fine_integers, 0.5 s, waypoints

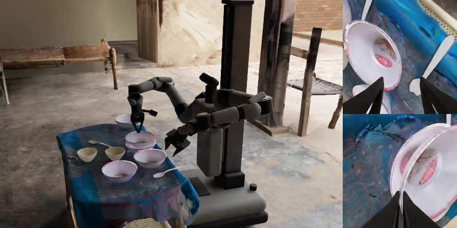R 414 -61 85, 5 49 -87, 8 86 50, 4. L 330 252 97, 32 -38 -87, -55 67 -50, 45. Base. Camera 785 1736 846, -28 -90 -34, -96 29 0
41367,-6099,8498,1417,30028,7981,406,33016,25198,9653,-9767,27042,-7191,4480,0,0,0

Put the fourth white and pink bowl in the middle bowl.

41275,-6053,7126,1481,30091,8073,0,33015,25198,9653,-9767,27042,-7189,4473,-5,-4,0
